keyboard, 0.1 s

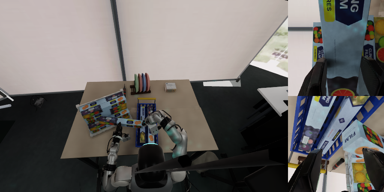R 33 809 401, -15 93 33, -89 1 -45, 52. L -158 867 410, 12 1 99, 1 100 -2, 39. Camera 1020, 1 79 62, 100 -2 0

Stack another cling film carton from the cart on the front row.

R> d6 f7 w3 e4 L> a11 f2 w5 q4 x12
